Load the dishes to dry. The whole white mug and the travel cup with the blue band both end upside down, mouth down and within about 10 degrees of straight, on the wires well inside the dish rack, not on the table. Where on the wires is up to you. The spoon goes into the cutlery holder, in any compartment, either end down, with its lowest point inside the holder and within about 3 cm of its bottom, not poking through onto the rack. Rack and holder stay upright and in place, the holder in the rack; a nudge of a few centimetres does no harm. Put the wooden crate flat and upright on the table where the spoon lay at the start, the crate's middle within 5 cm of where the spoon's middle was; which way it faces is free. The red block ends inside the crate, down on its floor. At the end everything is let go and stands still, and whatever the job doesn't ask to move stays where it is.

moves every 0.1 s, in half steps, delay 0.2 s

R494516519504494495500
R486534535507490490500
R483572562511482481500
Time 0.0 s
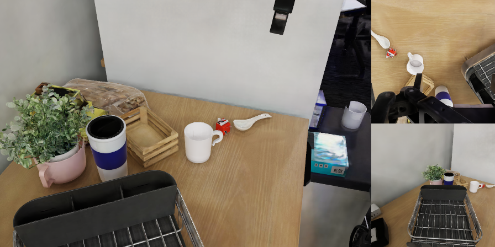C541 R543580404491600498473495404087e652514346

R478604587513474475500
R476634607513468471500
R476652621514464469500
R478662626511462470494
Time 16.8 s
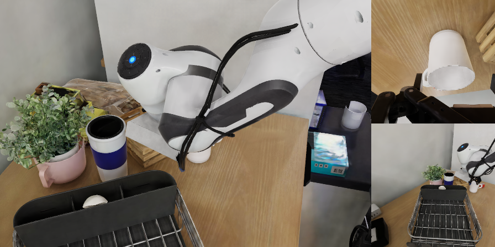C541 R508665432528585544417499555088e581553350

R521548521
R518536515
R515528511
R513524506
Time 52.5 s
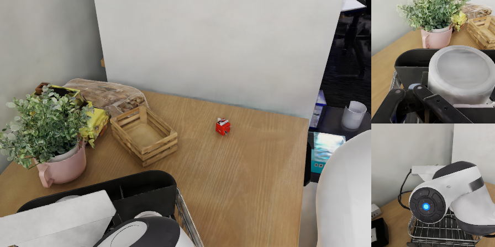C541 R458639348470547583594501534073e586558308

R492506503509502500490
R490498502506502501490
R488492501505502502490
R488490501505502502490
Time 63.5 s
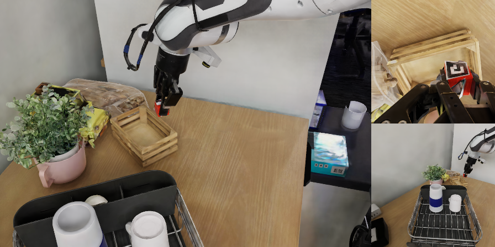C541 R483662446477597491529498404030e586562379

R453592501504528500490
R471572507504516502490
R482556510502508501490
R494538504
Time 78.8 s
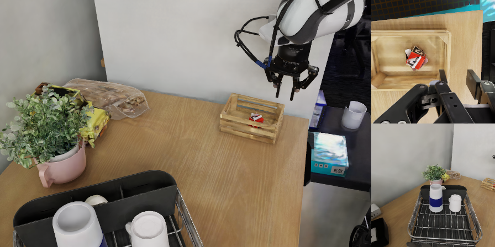C541 R569657459501600499592499462032e620527374

hold
hold
hold
hold
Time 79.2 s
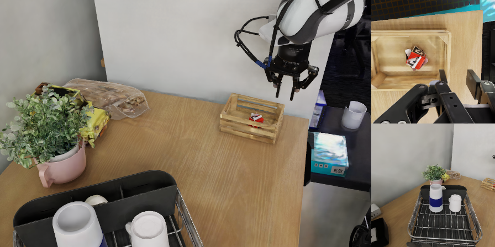C541 R569657459500600499592499462032e620527374

hold
hold
hold
hold
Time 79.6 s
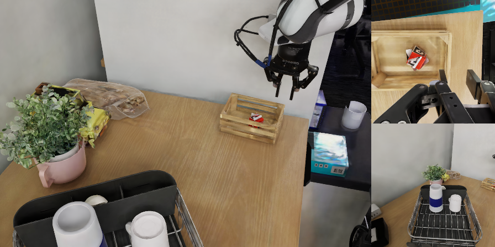C541 R568656459500600499592499462032e620527374

done
